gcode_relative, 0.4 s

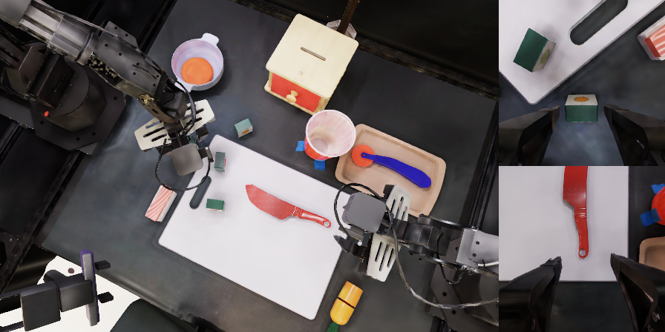R -13 -156 107, -1 53 -85, 100 4 1, 52. L 16 199 39, -10 -13 -99, -77 64 -1, 48. Camera -118 -12 717, 21 10 -97, 42 -91 0

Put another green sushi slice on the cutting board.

T1 G91 G1 X0.0 Y0.0 Z0.0 A0.0 B0.0 C0.0 S52.7
T2 G91 G1 X-0.3 Y0.3 Z-7.7 A0.0 B0.0 C0.0 S48.8
